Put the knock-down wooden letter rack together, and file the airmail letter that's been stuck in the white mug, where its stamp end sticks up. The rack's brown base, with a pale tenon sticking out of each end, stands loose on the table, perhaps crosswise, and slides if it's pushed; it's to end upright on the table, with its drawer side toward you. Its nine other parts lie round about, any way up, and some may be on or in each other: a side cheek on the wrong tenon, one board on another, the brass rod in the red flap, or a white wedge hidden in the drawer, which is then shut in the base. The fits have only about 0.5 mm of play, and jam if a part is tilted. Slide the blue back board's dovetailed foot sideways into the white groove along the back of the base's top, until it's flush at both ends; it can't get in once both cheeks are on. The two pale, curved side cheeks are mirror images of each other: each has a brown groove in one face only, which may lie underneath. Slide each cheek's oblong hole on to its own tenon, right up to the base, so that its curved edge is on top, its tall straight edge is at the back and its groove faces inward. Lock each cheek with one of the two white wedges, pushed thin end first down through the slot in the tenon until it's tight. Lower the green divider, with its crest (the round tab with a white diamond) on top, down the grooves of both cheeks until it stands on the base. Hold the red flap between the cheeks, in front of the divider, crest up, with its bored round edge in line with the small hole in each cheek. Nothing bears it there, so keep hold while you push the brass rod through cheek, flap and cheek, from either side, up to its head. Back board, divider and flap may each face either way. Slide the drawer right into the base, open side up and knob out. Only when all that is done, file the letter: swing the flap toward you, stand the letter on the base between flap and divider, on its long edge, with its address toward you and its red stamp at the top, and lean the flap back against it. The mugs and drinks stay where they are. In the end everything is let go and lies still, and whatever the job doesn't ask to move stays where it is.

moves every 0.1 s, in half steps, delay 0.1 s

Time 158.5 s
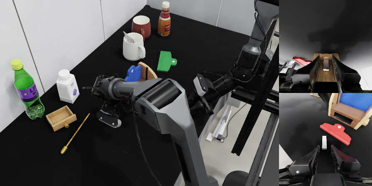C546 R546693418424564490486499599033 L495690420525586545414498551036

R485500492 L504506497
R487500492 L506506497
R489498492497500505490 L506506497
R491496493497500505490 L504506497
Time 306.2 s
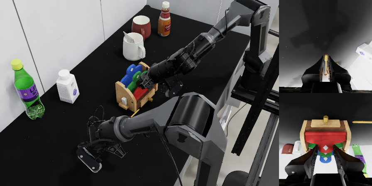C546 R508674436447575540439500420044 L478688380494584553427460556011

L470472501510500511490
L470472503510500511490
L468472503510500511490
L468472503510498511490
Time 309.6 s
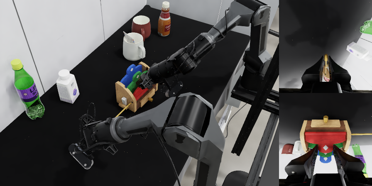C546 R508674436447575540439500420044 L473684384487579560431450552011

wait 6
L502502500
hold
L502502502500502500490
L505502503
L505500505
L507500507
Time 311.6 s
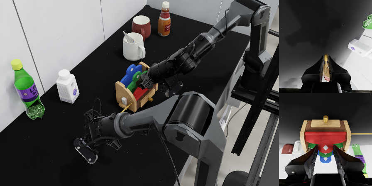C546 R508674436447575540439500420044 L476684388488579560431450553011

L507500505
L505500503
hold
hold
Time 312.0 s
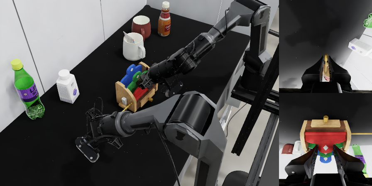C546 R508674436447575540439500421044 L477684389488579560431450553011

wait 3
R500500500500500500508 L505500503500498500508
L505500507
L513500518
L518500525
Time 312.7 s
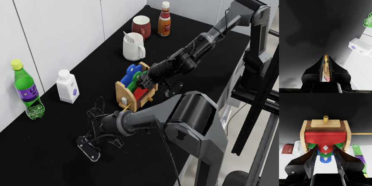C546 R508674436447575540439500421044 L478684390488579560432450553011

L525500530
L526500532
L528500534
L530500536
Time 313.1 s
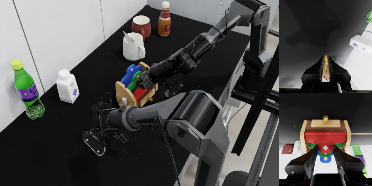C546 R508674436447575541439500421044 L481684395486579559432449552011

L533498539
L538498544
L535498543
L529498542
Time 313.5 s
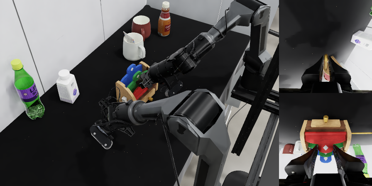C546 R508674436448575541439500421044 L486684401486579559431450552012

L529498542
L527498540
L525500539
L522500535
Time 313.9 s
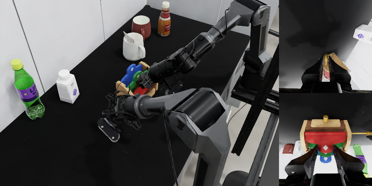C546 R508674436448575541439500421044 L491684406487579559431450552012

L514500526
L511500520
L509500521
L507500517
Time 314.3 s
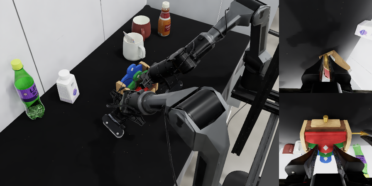C546 R508674436448575541439501421044 L494684410487580559431450552012

L507500517
L507500519
L509500521
L509500521
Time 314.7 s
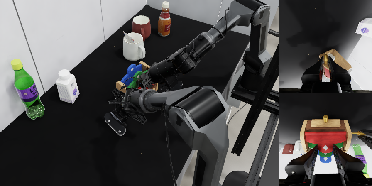C546 R508674436448575541439501421044 L495684412487580559431450552011

L507500517
L504500513
L502502510
L502500510
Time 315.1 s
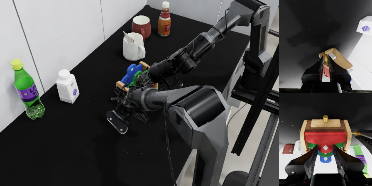C546 R508674436448575541439501421044 L496683413487580559431450552011

L502500510
L502502510
L502502510
L501500508
L501500506
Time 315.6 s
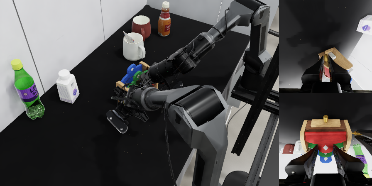C546 R508674437448575541438500421044 L496684414487580559431450552011

hold
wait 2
L496500499
hold
hold
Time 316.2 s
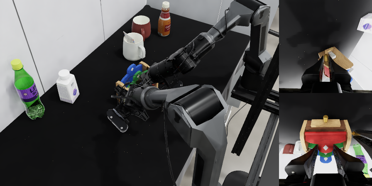C546 R508674437448575541438500421044 L497683414487580559431450553011

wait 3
L500500500
R498500502 L502498502
R498500502 L503498504
L505498507
L508498511
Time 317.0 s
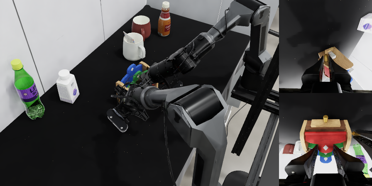C546 R508674436448575541438500421044 L497683414488580559431450553011

L510498513
L510498514
L510498514
L510498513
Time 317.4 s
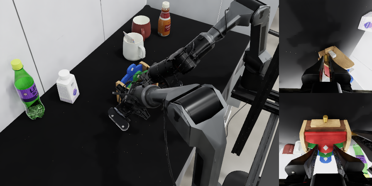C546 R508674436448575541439500421044 L498683416488580559431451553011

L508496513
L506496509
L505498507
L503498506502500500514
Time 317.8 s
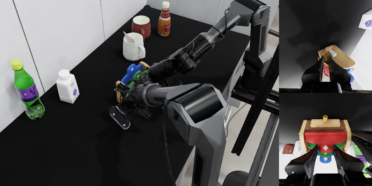C546 R508674436448575541439500421044 L498683417488580558431451553011

L503498506502500500512
L505496505502500500507
L505496503
L503498504
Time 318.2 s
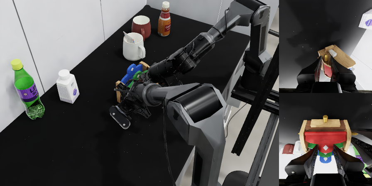C546 R508674436448575541439500421044 L499684417488580558432451554023

hold
hold
hold
hold
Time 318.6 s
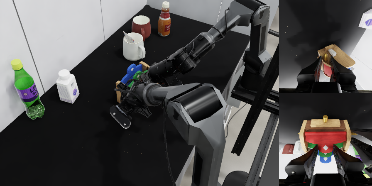C546 R508674436448575541439500421044 L499683418488580559431451553023

hold
R500500500500500500519 L499496492
R500500500500500500519 L496494487
R502492500500500500511 L496480474
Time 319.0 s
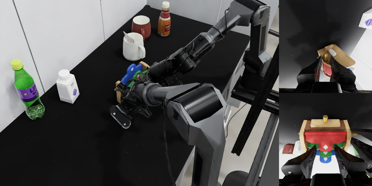C546 R508674436448575541439500421056 L499683418488580559431450553023

R504486497 L500470462
R511474492 L506460450496502499500
R518460485 L511456443494504501500
R531446477496504503500 L513462443493508505500
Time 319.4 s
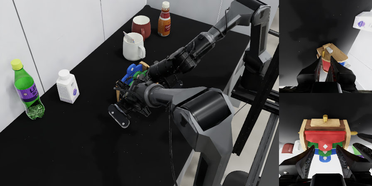C546 R508672435447574540440500420062 L498675413487579560432448552023

R540440473494506503500 L513470445491514510500
R537446480491512506500 L512480449488518514500
R532456487489516508500 L511486454487522518500
R521470503487522510500 L509490456486528525500
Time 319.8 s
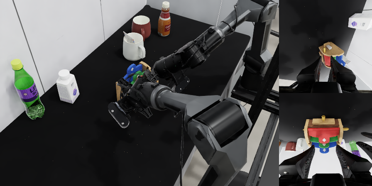C546 R512664432446574539439497421062 L499670407486579560439445557023

R510480513486526512500 L507492456484532527500
R501486520482530515500 L507494458484534529500
R498488525479532520500 L507496458483536531500
R493488530475536522500 L506498461483536531500
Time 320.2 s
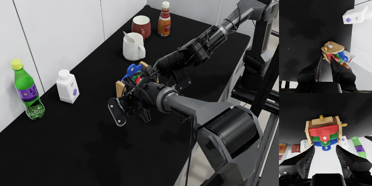C546 R513662432446574540429485431062 L500666402483580558462441571023

R489488534476538524500 L506500461483538531500
R487490534476538526460 L504500463483538531500
R485490533476536528460 L504500465483538531500
R483490533474536529473 L505502467483536531500
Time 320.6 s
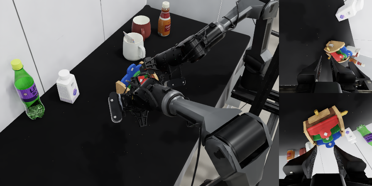C546 R511661438445571543420468450029 L501665398481580557488441580023

R483488535474536529492 L505504467481536532500
R483488535474536529500 L505504467481536532500
R485488535474534529500 L505504469481538532500
R485488535475534531500 L505504471481538532500
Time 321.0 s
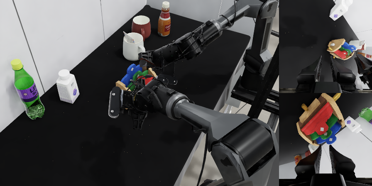C546 R509660442443569545418453468021 L500664395478581555511446584023

R485486535475534531500 L506504473481538532500
R486486537475534531500 L506504473481538532500
R488486536475534531500 L506504473481538530500
R488486536475534531500 L504506473481538530500
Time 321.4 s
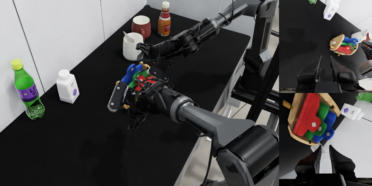C546 R506658449441565547423436492021 L500663392474581553540459582023

R489486534475534531500 L504506473481538530500
R494488523482524523500 L502506477485526521500
R495490521483522521500 L503506479485524519500
R495490521485520521500 L503506479486522516500
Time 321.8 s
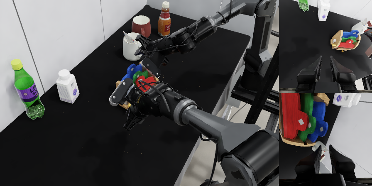C546 R504657453440563550432427510021 L500662390473581552558470576023

R494490523483520521500 L503508479487522518500
R497492517488514514500 L503508483488516512500
R497492517488514514500 L503508483490514512500
R499490516488516516500 L503506483490516512500
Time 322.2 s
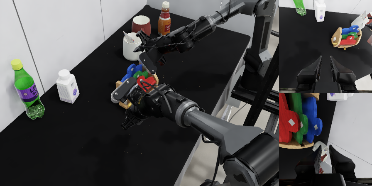C546 R503657456439561551440423520021 L500662389471581552568479571023

R497490519487518518500 L503506483488518514500
R497490519486518516500 L501506484488518514500
R498492512490512512500 L502508486489512510500
R499494508493506507500 L504508487493506505500
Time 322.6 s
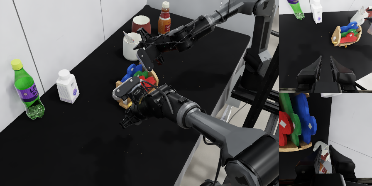C546 R502656458439560553447420530021 L500662388470580551575486565023

R501494504497504505500 L504508487494502501500
R500494502 L504508489
R500494502 L504508489
R500494502 L502508489
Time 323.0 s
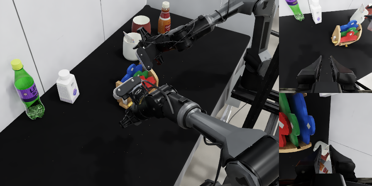C546 R502656458439560553448420531021 L500662387470581551576488564023

R500494502 L503508491
R500494502 L501506494
R500496502 L499502496
hold
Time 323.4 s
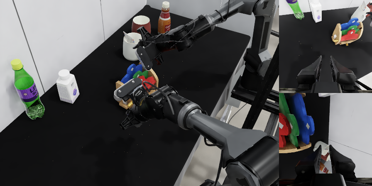C546 R502656458439559553449420531021 L501663386470582550576488564023

R498496511492510511500 L499500496497508507500
R495496521485520521500 L499498492492516513500
R495498529480528526500 L499498492491520518500
R495502533478530526500 L497498494492518515500
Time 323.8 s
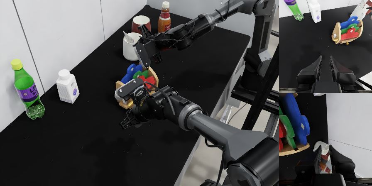C546 R502655460439557554458418539021 L501663386470582549579493561023

R495504533478530528500 L499500496494514511500
R495506531478530528500 L500500500497510507500
R497506531478530528500 L500498500499506504500
R497508531478530528500
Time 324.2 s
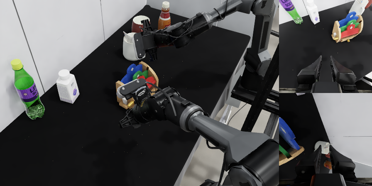C546 R501653466439554558480419555021 L501663385469581549584499555023

R499512531480530526500
R499516529480530526500
R501520528480530526500
R501522528480532526500
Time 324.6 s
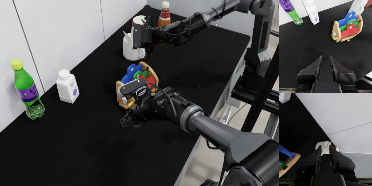C546 R500652471440551562504425566021 L501662385468581549584500554023

R503522530482532525500
R505522532482534525500
R507522533484536525500
R510524535484536525500
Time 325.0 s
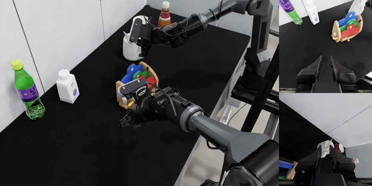C546 R500654475443549566531438572021 L501662385468581549584500554023

R509528533484536527500
R507528533484536527500
R509530531486534525500
R509532531487534522500
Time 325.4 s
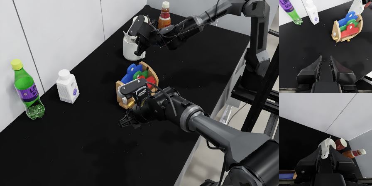C546 R500657480448547571554453570021 L501662385468581549584500554023

R508528527491528520500
R506526525494524515500
R504524524498520511500
R504524524499518508500
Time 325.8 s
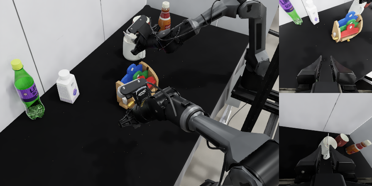C546 R501660483452546575567464565021 L501662385468581549584500554023

R505518517501514504500
R503516516500510502500
R501514516500510502500
R501516516500508502500
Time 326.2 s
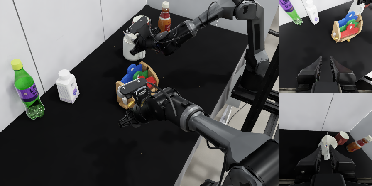C546 R501662485455545577572468562021 L501662385468581549584500554023

R499516516502508500500
R497518517502506500500
R496516513
R498514511
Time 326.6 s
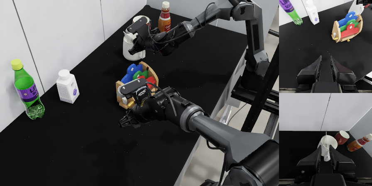C546 R501663487456545578574469560021 L501662385468581549584500554023

R499510506
R499508504
R498508502
R498508500
R498508502
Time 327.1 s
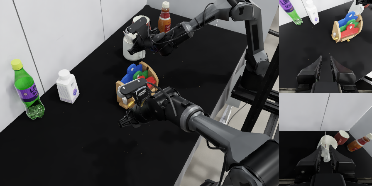C546 R500664488457544578575469559021 L501662385468581549584500554023

R500504502
hold
hold
hold
R497504507 L499500508500498500532
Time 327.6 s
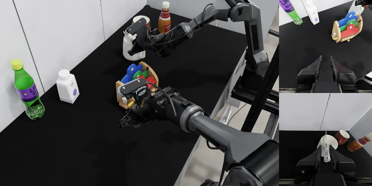C546 R500665488457545578575469559021 L501662385468581549584500554023

R492506513 L500502514500498500532
R486514527 L501504528500494498518
R482520535 L501506542498494498500
R481522533 L503506552497492496500
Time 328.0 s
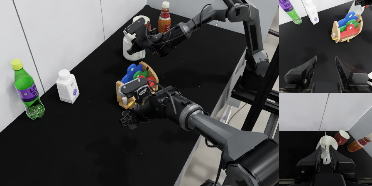C546 R499666491458544579575468558021 L501663387468582548583500555055

R480520528 L501504557498490498500
R485514517 L503506556498488498500
R487508508 L503506556498488498500
R492504501 L503506556498490498500
